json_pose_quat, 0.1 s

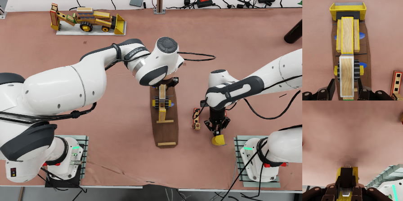R 91 -304 57, -71 -13 -70, 17 -98 0, 23. L 300 -8 210, -1 0 -100, -2 -100 0, 44. Camera -49 27 1057, 31 3 -95, 0 -100 -3
{"right": {"position": [0.091, -0.304, 0.057], "rotation": [0.035, 0.918, 0.079, -0.387], "gripper": 0.023}, "left": {"position": [0.300, -0.008, 0.210], "rotation": [0.001, -1.000, 0.009, 0.003], "gripper": 0.044}}

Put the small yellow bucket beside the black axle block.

{"right": {"position": [0.098, -0.317, 0.085], "rotation": [0.065, 0.911, 0.159, -0.376], "gripper": 0.000}, "left": {"position": [0.300, -0.008, 0.209]}}
